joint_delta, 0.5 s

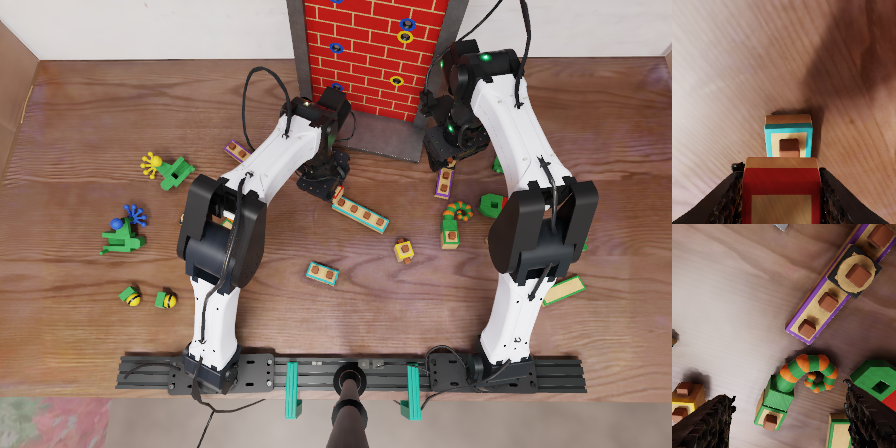R joints 9 121 113 -83 -1 -15, 396 -191 139, -4 0 -100, 38 -92 -2, 53. L joints -27 123 100 -66 12 -85, 362 37 68, -7 -17 -98, 85 -52 3, 31. Camera 0 21 873, 34 1 -94, 0 -100 -1

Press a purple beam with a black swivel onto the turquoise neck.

R427590628486505688501 L490527512504512484489
